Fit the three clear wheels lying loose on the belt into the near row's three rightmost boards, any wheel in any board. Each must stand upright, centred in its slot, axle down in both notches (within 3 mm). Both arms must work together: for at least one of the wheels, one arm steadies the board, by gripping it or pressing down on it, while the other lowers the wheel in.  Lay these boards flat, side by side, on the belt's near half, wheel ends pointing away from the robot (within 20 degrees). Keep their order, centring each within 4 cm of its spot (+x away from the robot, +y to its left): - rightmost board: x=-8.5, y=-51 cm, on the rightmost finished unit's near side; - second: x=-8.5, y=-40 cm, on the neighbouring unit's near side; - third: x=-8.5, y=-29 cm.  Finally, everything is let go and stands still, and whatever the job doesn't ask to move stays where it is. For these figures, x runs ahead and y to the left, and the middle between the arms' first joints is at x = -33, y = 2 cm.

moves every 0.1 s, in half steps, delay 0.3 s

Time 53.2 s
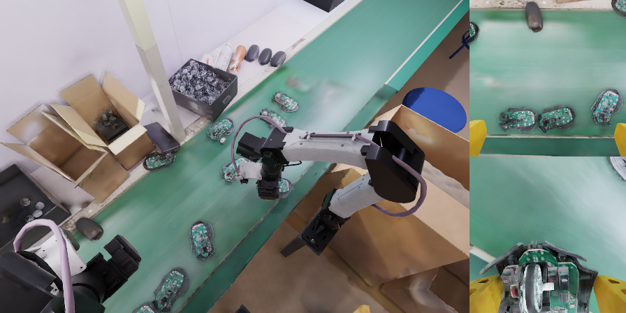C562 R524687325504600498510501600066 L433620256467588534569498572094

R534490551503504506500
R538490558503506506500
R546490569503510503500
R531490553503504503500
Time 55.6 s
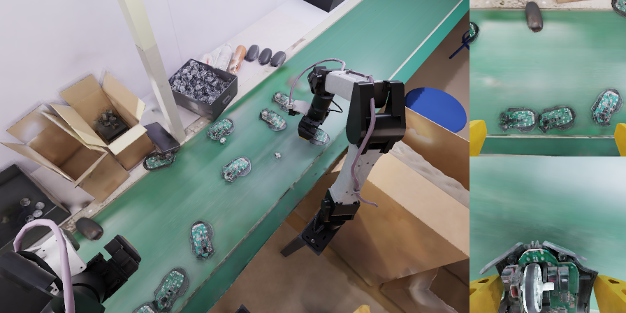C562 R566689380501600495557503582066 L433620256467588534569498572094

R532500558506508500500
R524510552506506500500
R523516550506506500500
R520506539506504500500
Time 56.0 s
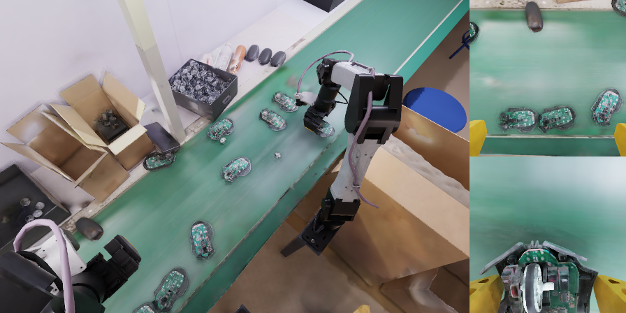C562 R573690390501600495563503577066 L433620256467588534569498572094

R514504536508504500500
R510504534510502499500
R508508531508502500500
R509508527507502499500
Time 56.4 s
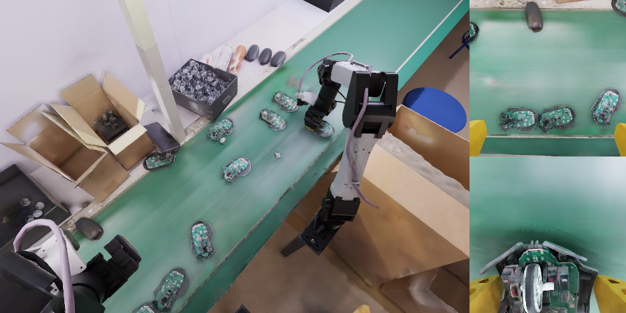C562 R575694393500600493565505576066 L433620256467588534569498572094

R509502524508502500500
R509502524508502500500
R508504520
R508506517
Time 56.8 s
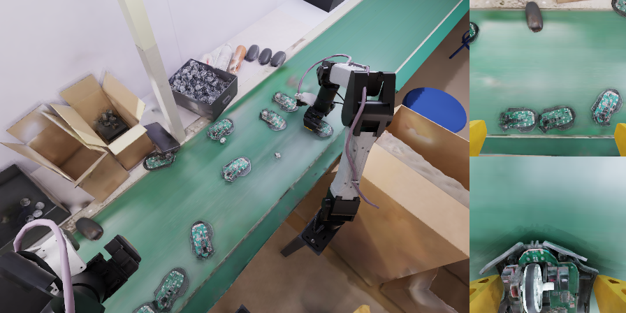C562 R575697395501600495565504576066 L433620256467588534569498572094

R508506514
R508504514
R508502514
R508502514
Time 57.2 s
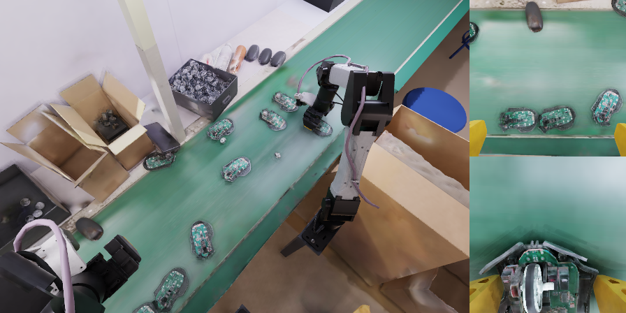C562 R575698396501600496565503576066 L433620256467588534569498572094

R508502514
R508502514
R508502514
R508502514
R507502510
R507502510
R505502506
R503502503
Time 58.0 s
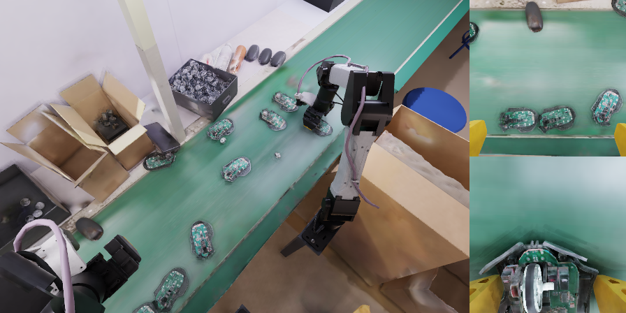C562 R575699397501600497565502576066 L433620256467588534569498572094

R503502503
R503502503
R503502503
R503502503
R503502503
R503502503
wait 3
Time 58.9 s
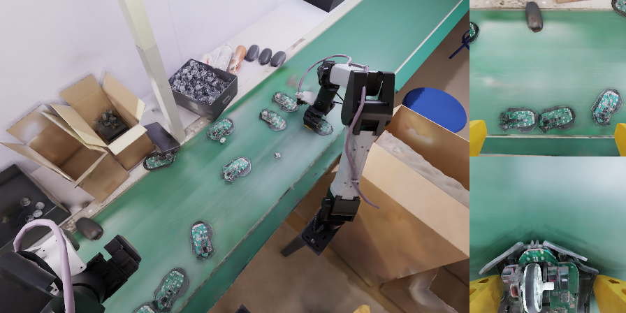C562 R576699397501600498565501576066 L433620256467588534569498572094

R501496501500500500523
R500490503501500499523
R500476506506500500513
R498464510510498499500
R497438511510498499500
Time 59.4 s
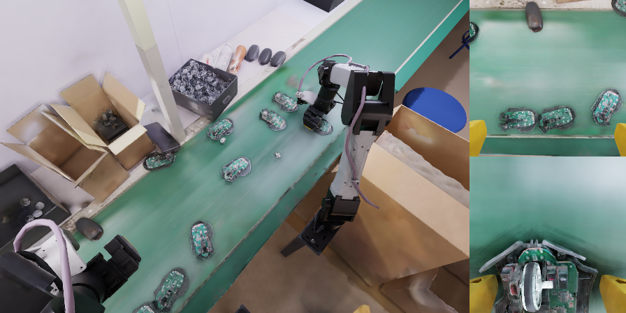C562 R576699398500600498566501575087 L433620256467588534569498572094

R497410514510498499500
R477396496510484499500
R458392479514470500500
R442410456514460500500
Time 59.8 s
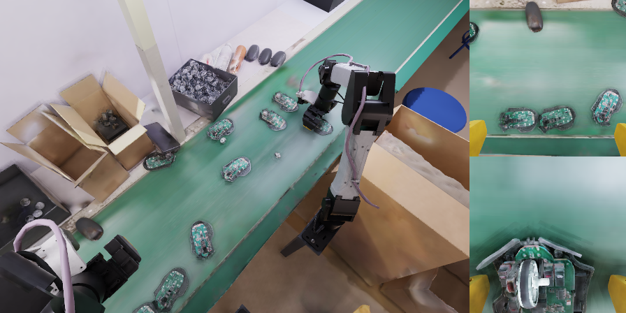C562 R577696398500600496566502575087 L433620256467588534569498572094

R428434438511452500500
R435460440504458502500
R438472440504458502500
R435472437504456502500
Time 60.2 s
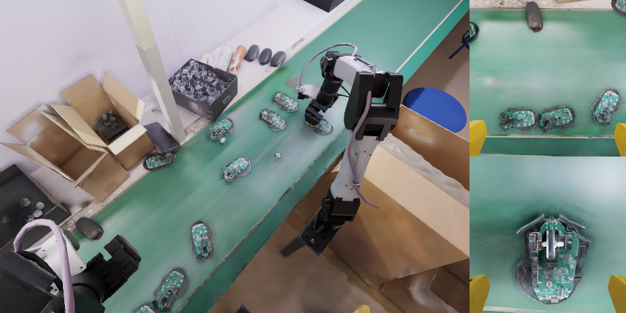C562 R572686393501600500555500583087 L433620256467588534569498572094

R441468443507460502500
R437466444508458503500
R438470437508458503500
R442472442506462503500
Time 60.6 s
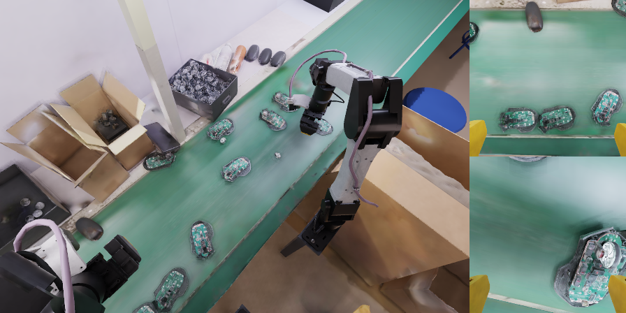C562 R564686384501600498538502593087 L433620256467588534569498572094

R441472440506460503500
R438474434506458503500
R444476440506462503500
R442476439507460504500
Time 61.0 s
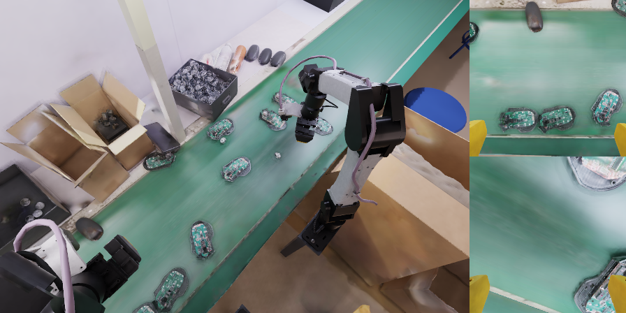C562 R556685376501600498521501598087 L433620256467588534569498572094

R441478435506460503500
R447478438504464504500
R445478436504462504500
R446480430504460504500
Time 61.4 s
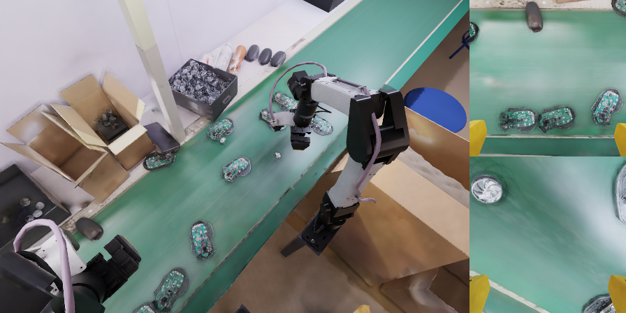C562 R548684367501600498501502600087 L433620256467588534569498572094

R450482435503462503500
R450482432503462503500
R448484428503460503500
R454484434503464503500
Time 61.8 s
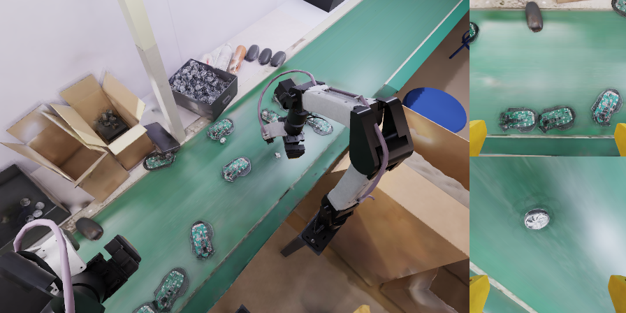C562 R540683359501600499482501598087 L433620256467588534569498572094

R455482432503464503500
R453484426501462504500
R460484434501466504500
R460486431501464504500
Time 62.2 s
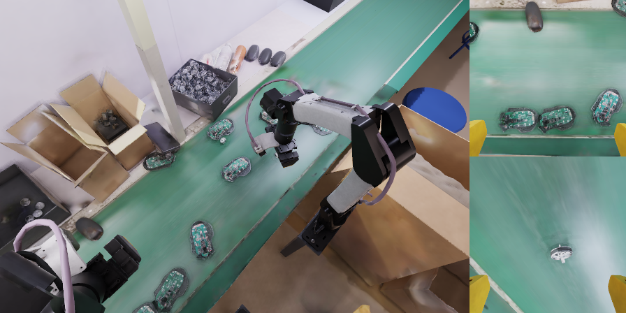C562 R532683351501600500465501594087 L433620256467588534569498572094

R456486424500460503500
R461486429500464503500
R463484428500464503500
R460484425501462501500
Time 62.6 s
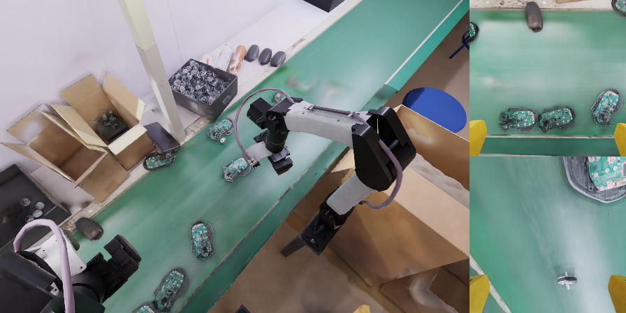C562 R523682342501600500447500585087 L433620256467588534569498572094

R464484432500466503500
R461484435501464504500
R454482434501462504500
R457482439501466504500
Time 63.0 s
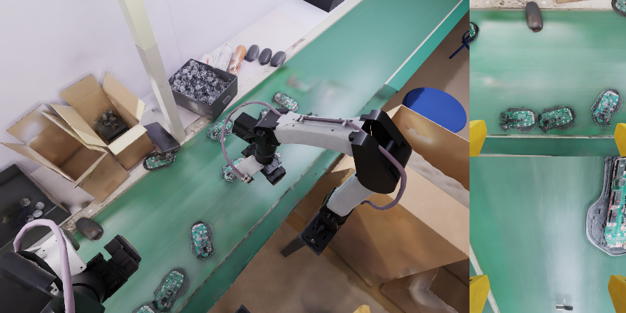C562 R516682332501600500432501573087 L433620256467588534569498572094

R454482439500464503500
R451482436500462503500
R456484442500466503500
R454482439501464504500
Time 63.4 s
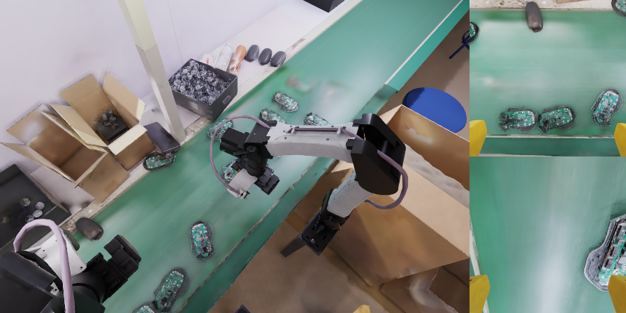C562 R510682324502600500421501561087 L433620256467588534569498572094

R451482433500460503500
R457482439501464504500
R457482439500462503500
R452480435500460503500
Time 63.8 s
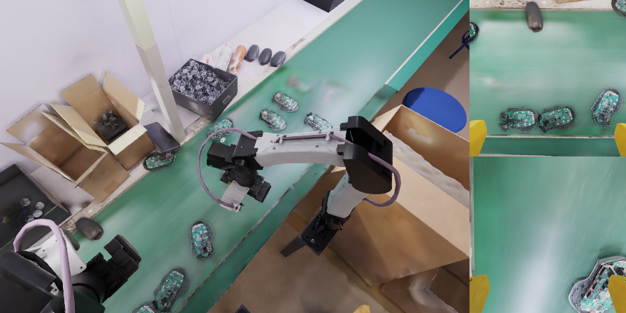C562 R502682315502600500410502545087 L433620256467588534569498572094

R458482441500464503500
R458482438500462503500
R455480432500460503500
R458480438501464504500
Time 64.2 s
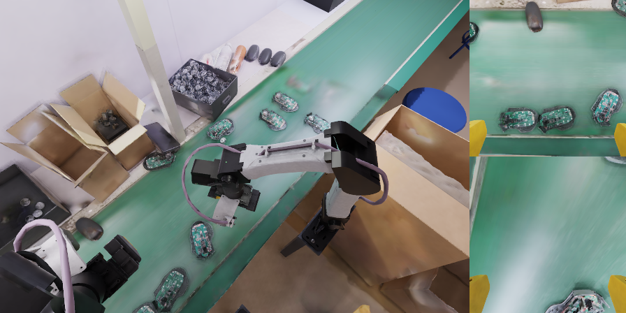C562 R494682306502600500404502527087 L433620256467588534569498572094

R458482435501462504500
R457480434500458503500
R461482441500462503500
R461482438500460503500
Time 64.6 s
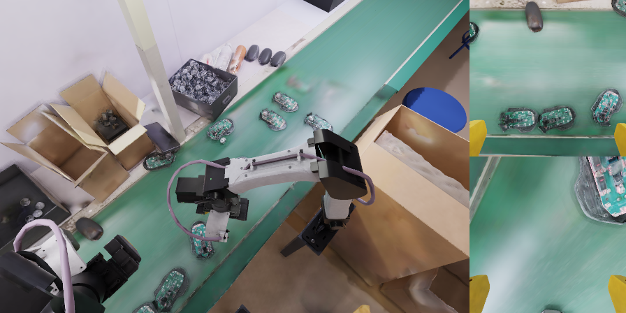C562 R487682298502600500401502511087 L433620256467588534569498572094

R457480434500458503500
R462480437500462503500
R468492445500466503500
R473500454500472503500
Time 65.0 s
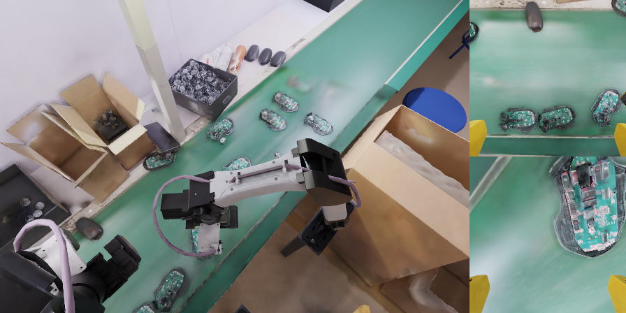C562 R479682289502600501400503492087 L433620256467588534569498572094

R474506458501474501500
R484500463500478503500
R491500473501484504500
R493498481500490506500
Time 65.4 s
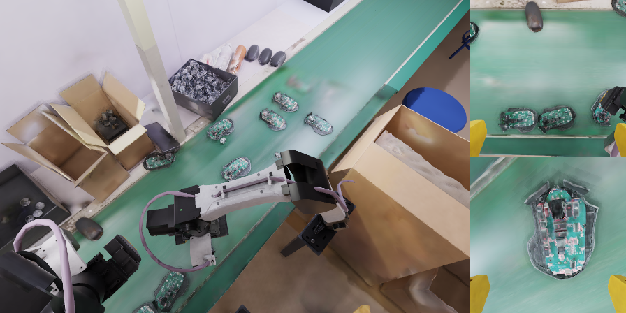C562 R473685283503600501402503479087 L433620256467588534569498572094

R493502481501492504500
R498504483501494501500
R501504483501494501500
R501498483501494504500
